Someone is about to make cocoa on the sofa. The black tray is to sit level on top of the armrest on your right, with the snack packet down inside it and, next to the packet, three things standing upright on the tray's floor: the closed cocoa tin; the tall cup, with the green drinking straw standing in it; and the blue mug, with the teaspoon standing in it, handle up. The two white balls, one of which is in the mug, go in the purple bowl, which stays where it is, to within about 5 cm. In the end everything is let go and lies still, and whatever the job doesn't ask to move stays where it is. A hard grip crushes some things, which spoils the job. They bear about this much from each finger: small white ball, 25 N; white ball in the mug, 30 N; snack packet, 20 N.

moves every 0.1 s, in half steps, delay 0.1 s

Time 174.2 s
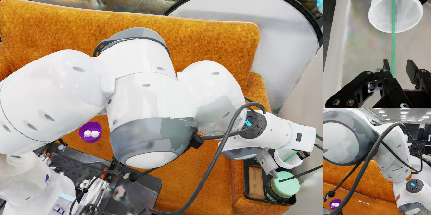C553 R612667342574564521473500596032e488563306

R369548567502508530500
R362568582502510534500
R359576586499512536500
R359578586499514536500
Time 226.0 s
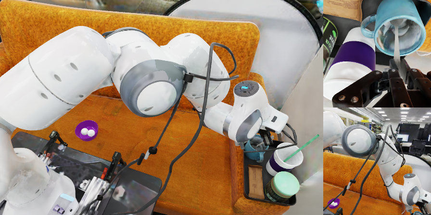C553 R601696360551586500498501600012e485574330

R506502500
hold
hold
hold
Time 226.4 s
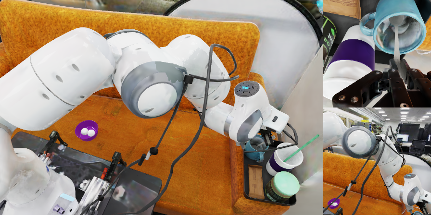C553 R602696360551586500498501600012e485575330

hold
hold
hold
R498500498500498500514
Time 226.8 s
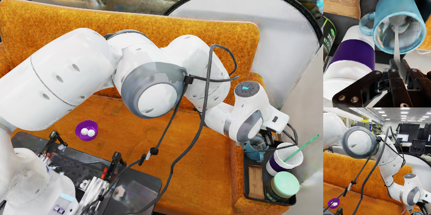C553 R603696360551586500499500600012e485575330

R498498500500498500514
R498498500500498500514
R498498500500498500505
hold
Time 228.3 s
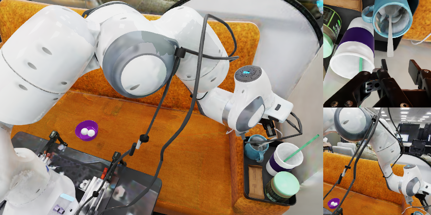C553 R597677361550587501499500600048e480557329

R428416491499498518540
R437434489499498516530
R449460490499498512521
R458480493499498510511
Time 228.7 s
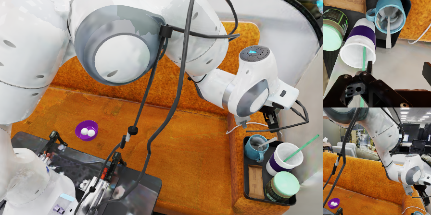C553 R592665360545589500499500600086e475546325

R466494496499498508500
R470500498500498506500
R474500498500498506500
R476496498
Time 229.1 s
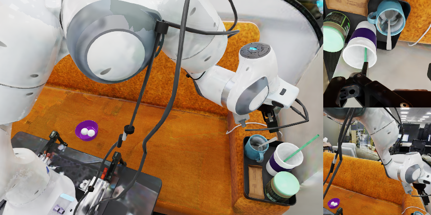C553 R590665360544590500499500600088e474544324

R480494499
R486492497
R492494497
R496498498
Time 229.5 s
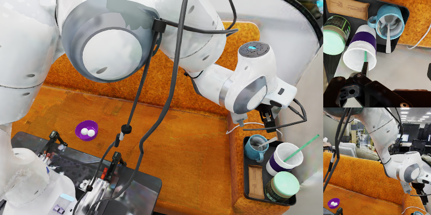C553 R587664360542591500498500600088e474543323

hold
R502504500
R504504500
R504502502
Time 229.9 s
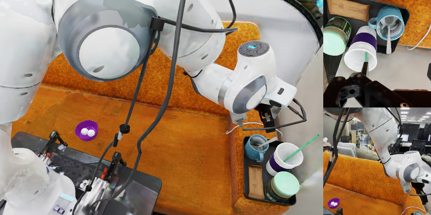C553 R587665360542591500498501600088e473542323

R504502502
R504502502
R504502502
R504502502
R504502502
R504502502
R504502502
R504502502
R504502502
R504502502
R504502502
R504502502
R504502502
R504500502
R504500502
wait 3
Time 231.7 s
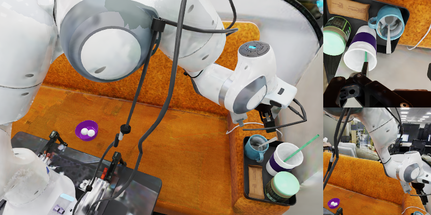C553 R587665360542591500498501600088e473542323

hold
hold
hold
hold
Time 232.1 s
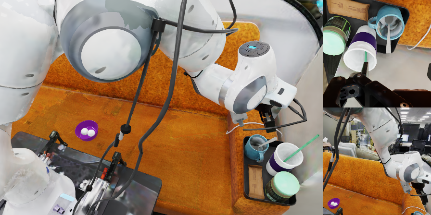C553 R587665360542591500498500600088e473543323

done
